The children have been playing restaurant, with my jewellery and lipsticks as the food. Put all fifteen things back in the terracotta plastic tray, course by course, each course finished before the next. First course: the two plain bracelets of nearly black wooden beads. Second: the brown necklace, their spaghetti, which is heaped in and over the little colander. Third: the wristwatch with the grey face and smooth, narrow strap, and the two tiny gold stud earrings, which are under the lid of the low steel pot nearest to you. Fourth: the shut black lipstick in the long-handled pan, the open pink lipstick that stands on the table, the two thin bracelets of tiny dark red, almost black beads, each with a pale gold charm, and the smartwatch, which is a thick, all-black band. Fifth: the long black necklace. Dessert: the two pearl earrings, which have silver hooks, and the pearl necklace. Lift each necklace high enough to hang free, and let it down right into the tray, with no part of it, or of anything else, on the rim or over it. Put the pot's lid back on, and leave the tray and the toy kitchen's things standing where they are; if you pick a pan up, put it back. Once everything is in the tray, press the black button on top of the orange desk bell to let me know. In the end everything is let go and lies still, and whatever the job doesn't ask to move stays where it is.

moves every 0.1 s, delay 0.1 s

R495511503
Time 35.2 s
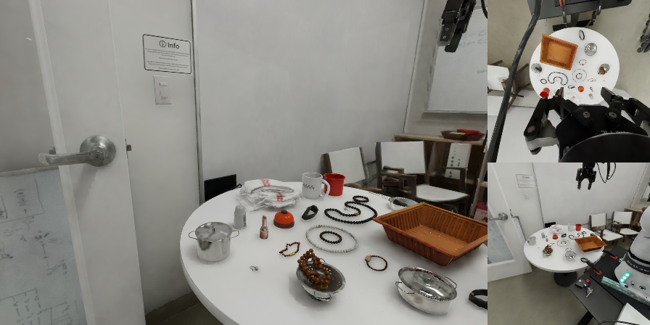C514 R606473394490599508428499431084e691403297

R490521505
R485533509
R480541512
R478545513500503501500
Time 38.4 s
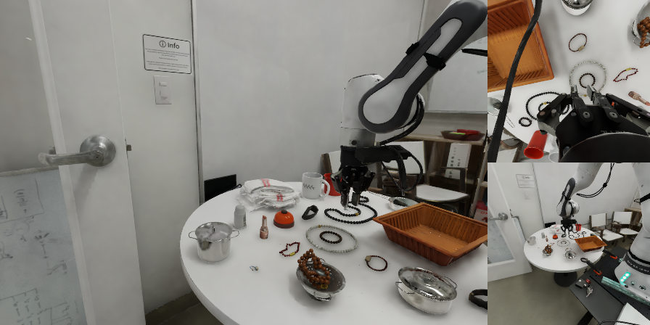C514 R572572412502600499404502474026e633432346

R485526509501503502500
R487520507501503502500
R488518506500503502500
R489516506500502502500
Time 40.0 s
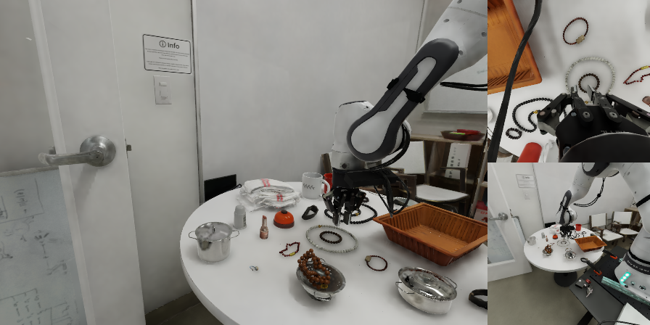C514 R569587414502600499403501475026e627443351

R497501502
R498501501
hold
hold
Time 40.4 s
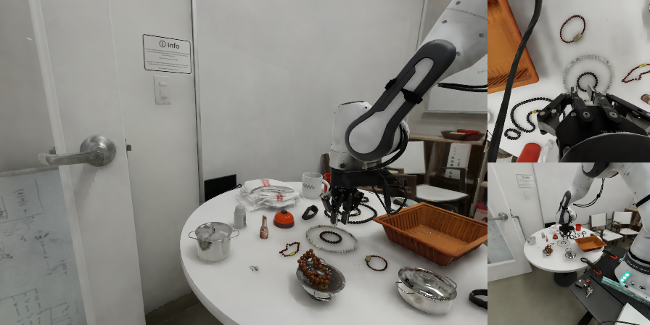C514 R568587415501600499403501476026e627444352

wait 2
R502509500
R503516500
R504519500
R503520500
R501517501
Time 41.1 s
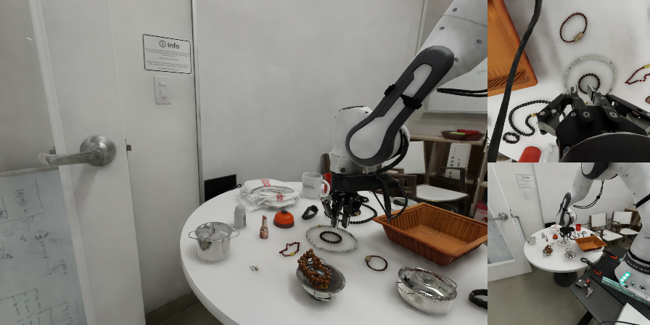C514 R569591414501600499403500477026e626446352

R499514501
R499512501
R499509501
R499507501
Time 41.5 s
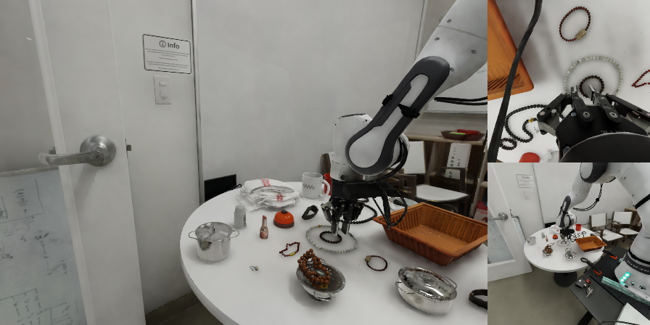C514 R569596414501600499403501477026e625449354

R499505501
R499504501
R499503501
R500503501
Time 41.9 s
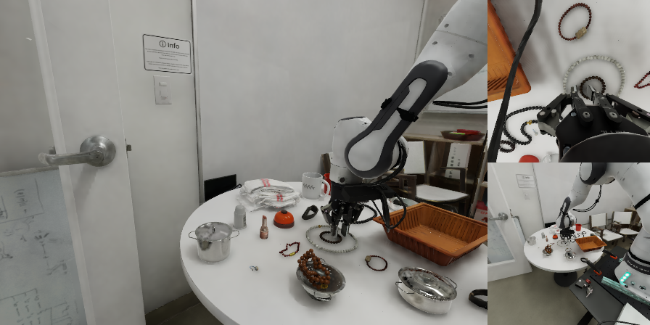C514 R569597414501600499403501477026e625450354

R500504501
R500504500
R500504500
R500503500
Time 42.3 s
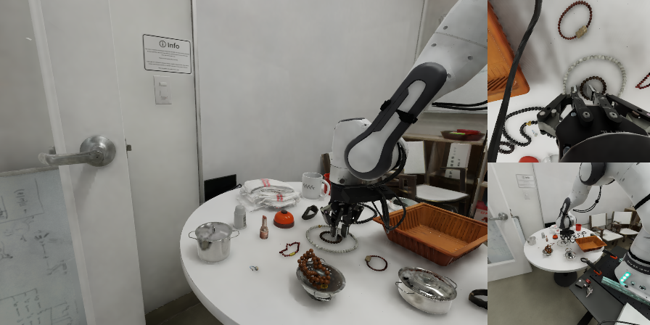C514 R569598415501600499403501477026e625451354

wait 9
R500500500
R500499500
R500499500500500501473
R500499500500500501473
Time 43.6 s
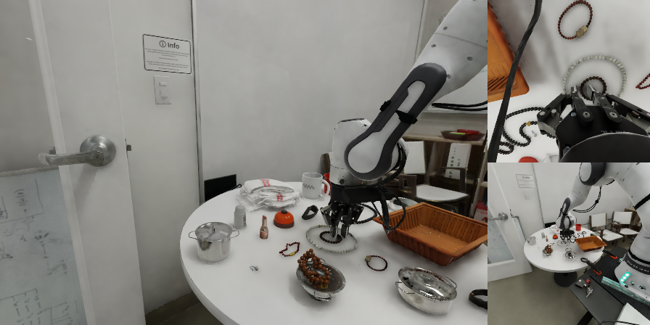C514 R569598415500600499403500477025e624451354

R501499500500500500476
R503500500500499499485
R502500499500499499493
R502500499500499499493
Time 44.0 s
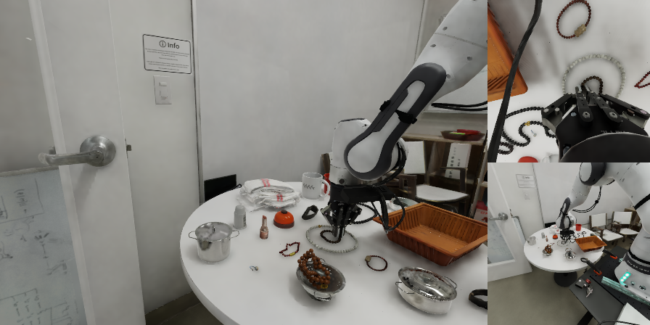C514 R568598415500600500403500477006e625451354

R502500499500500499493
R502500499
R502500499
R502500499
R502500499
R502500499
R502500499
R502500499
R502500499
R502500499
R502500499
R502500499
R502500499
R502500499
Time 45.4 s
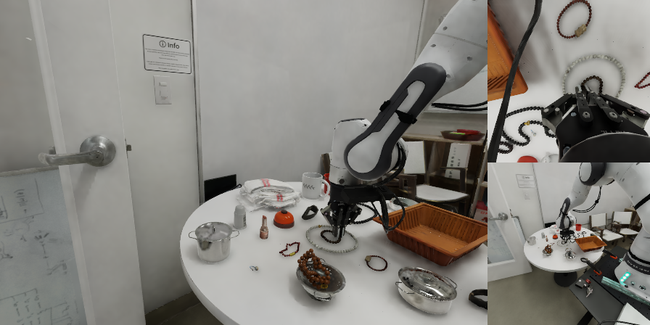C514 R568598415500600500403500476006e624451354

R502500499
R502500499
R502488499
R502476499
R505457499
R506439499
R519425495
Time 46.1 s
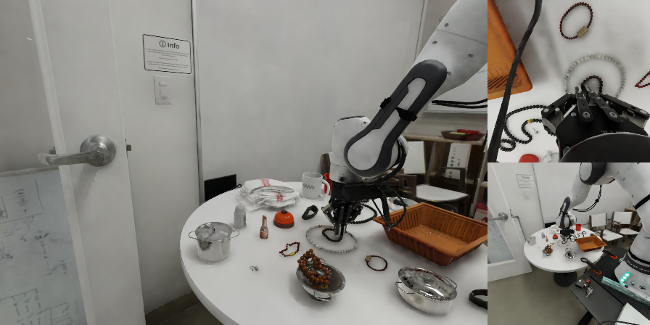C514 R569595415501600499403501476006e625449353

R533418492
R530436490
R534447488
R536458487500497502493
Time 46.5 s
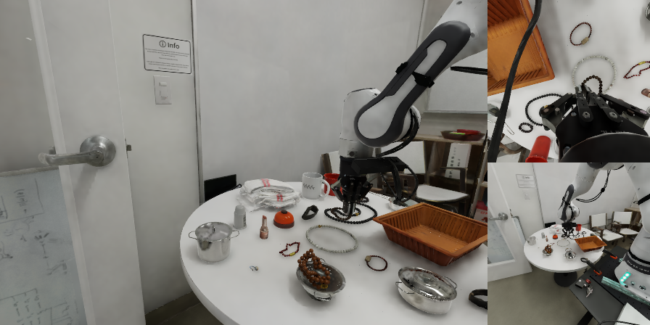C514 R575578416502600499402501479006e632436349

R541464488500497502493
R545466490500497502493
R547468491501498502493
R547470492502498503493
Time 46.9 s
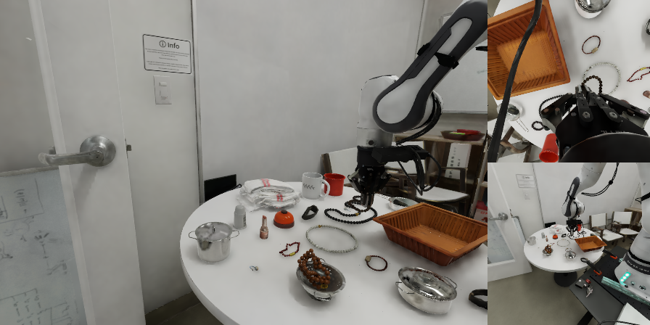C514 R587571413503600498402502479006e638427346

R547475492502497503493
R546479492503497503493
R546485493503497503493
R545490493504497504493
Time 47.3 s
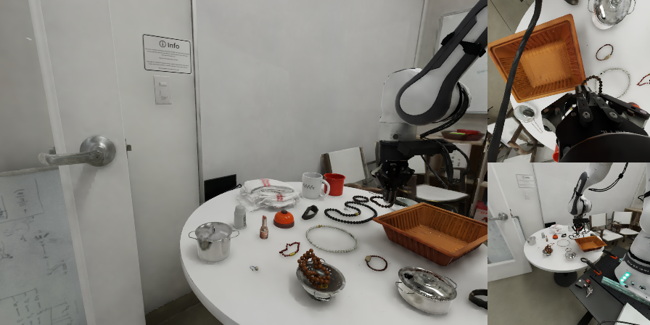C514 R602567411503600496402502479006e645421343

R543499494504497504493
R541506495504497504493
R531517497503498503493
R521525499503498504493
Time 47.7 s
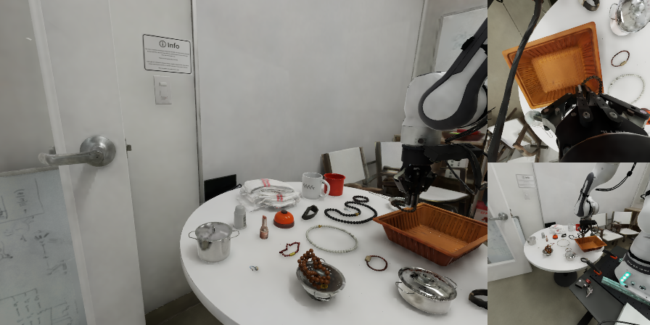C514 R616571409503600497402503478006e650419344

R508533502503498504493
R499538504503498504493
R493530506503498504493
R490527508503498504493
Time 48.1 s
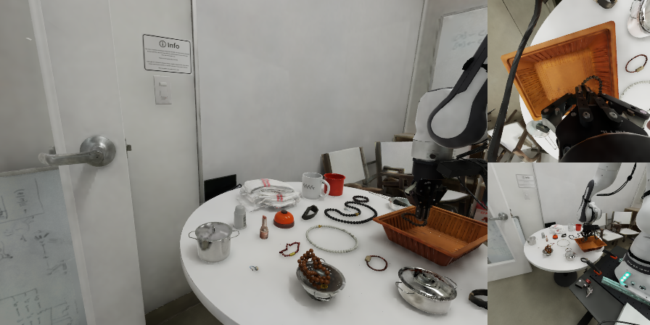C514 R623580406503600497403503478006e649422348

R489522511503499504493
R488518513503499504493
R489516514503499504493
R489512513503499504493
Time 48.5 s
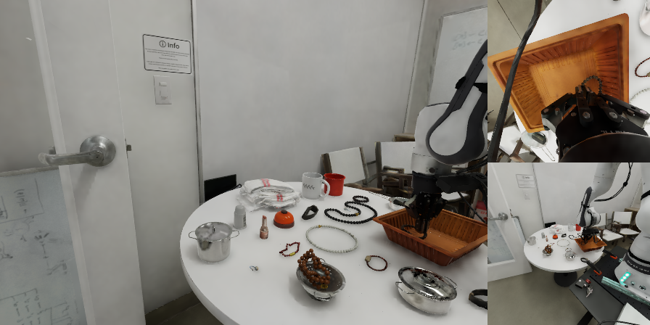C514 R623588406504600497403503477006e646427353

R489509513503499505493
R488507513503499505493
R488506513503499505493
R489506512503499504493
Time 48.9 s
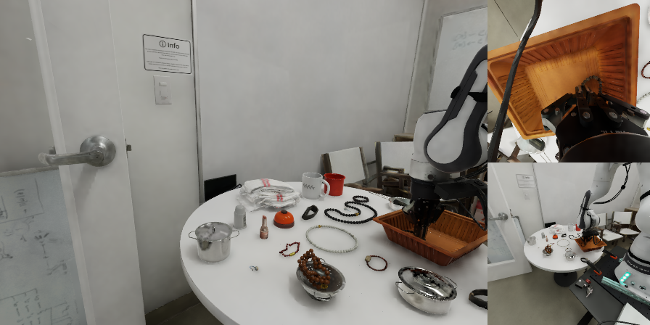C514 R623592406504600497403503477006e644431355

R489507512503499504493
R488505512503499504494
R488502512503499505494
R488499512503499505494
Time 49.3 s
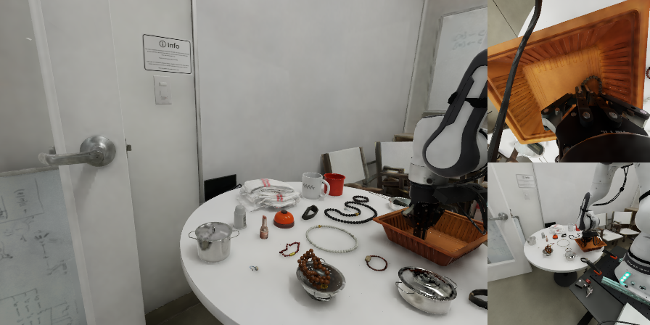C514 R623595406504600497403503477006e644433356

R488497511503499505494
R489496511503499504494
R489496511503499504494
R491497509502499503494
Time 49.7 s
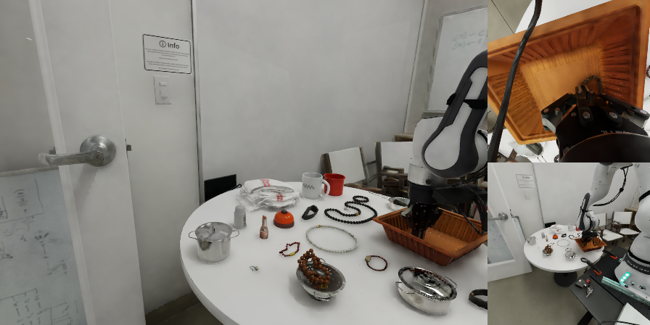C514 R622595407503600498403502477006e644433357

R495498506501499502514
R498499503501500501513
R499500501500500501513
R500500499500500500505
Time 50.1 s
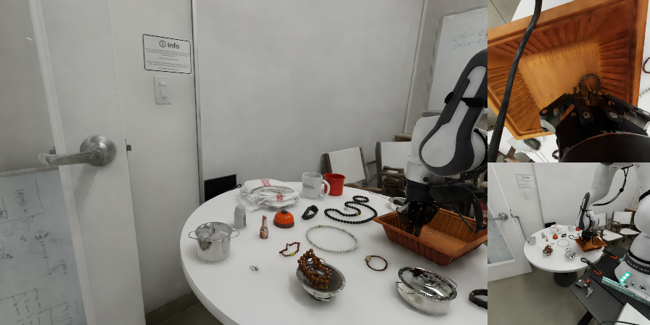C514 R620595409500600500403500477017e645433358

hold
hold
hold
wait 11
R502488500
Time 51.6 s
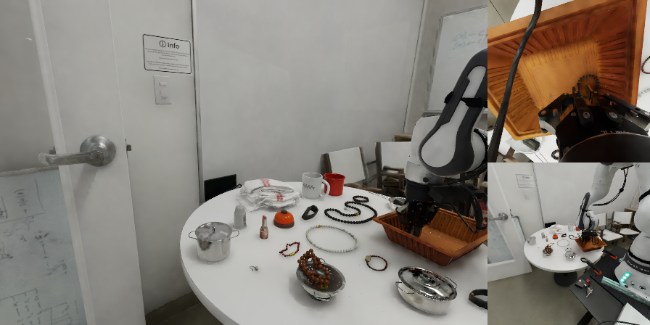C514 R620595409500600499403500476019e645433358

R502476500
R501459505500499500500
R501444509
R503442517499495500500
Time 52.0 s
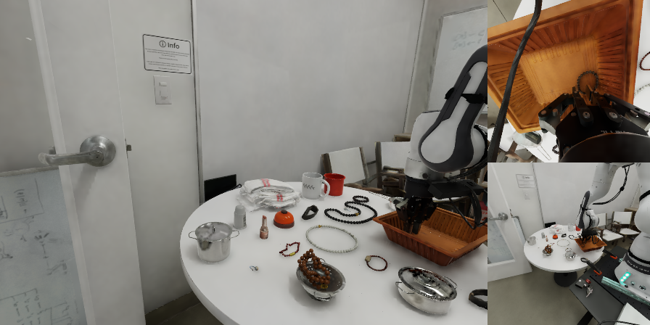C514 R619591411500600501403500476019e645431356

R505446523499492500500
R507458530499490500500
R507469537499489500500
R508479543500489500512
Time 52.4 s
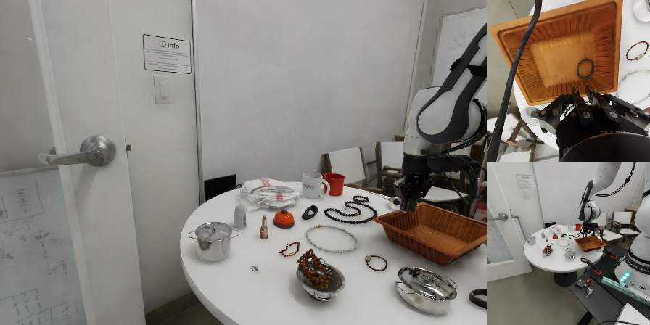C514 R619577417499600502404499472019e650424351

R508485547500488500512
R507491549500488499510
R505496551499488499500
R503501552499488499500
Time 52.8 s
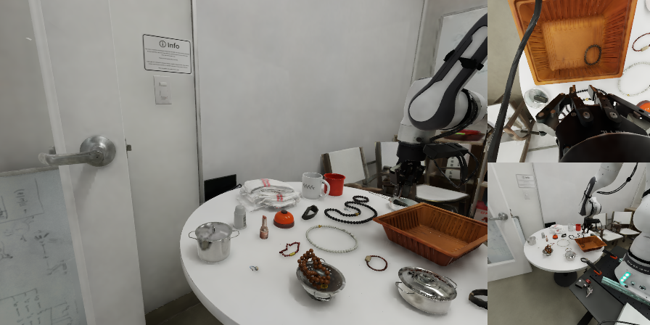C514 R621571431497600504408499462031e653424353

R502504553499488500500
R501506554499488500500
R501508555499488500500
R501509555500488500500
